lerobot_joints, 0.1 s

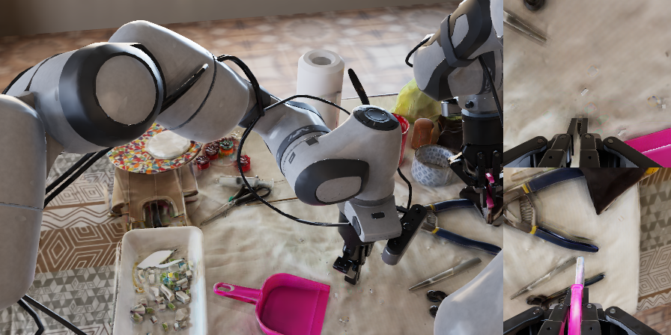R joints 3 4 -20 -134 -12 122 4, 401 -473 136, -31 -11 -94, -22 -96 19, 11. L joints -16 49 -43 -103 45 133 52, 370 -229 12, 0 0 -100, -72 70 0, 8. Camera -349 82 887, 76 -13 -63, -17 -99 0
{"right_j1.pos": 2.9, "right_j2.pos": 4.1, "right_j3.pos": -20.4, "right_j4.pos": -134.0, "right_j5.pos": -11.8, "right_j6.pos": 121.8, "right_j7.pos": 3.8, "right_grip.pos": 12, "left_j1.pos": -16.1, "left_j2.pos": 48.6, "left_j3.pos": -42.8, "left_j4.pos": -102.8, "left_j5.pos": 44.7, "left_j6.pos": 133.2, "left_j7.pos": 51.6, "left_grip.pos": 9}

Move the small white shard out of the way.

{"right_j1.pos": 2.9, "right_j2.pos": 4.1, "right_j3.pos": -20.4, "right_j4.pos": -134.0, "right_j5.pos": -11.8, "right_j6.pos": 121.9, "right_j7.pos": 3.8, "right_grip.pos": 0, "left_j1.pos": -13.3, "left_j2.pos": 45.9, "left_j3.pos": -44.9, "left_j4.pos": -103.1, "left_j5.pos": 42.4, "left_j6.pos": 130.7, "left_j7.pos": 53.9, "left_grip.pos": 0}
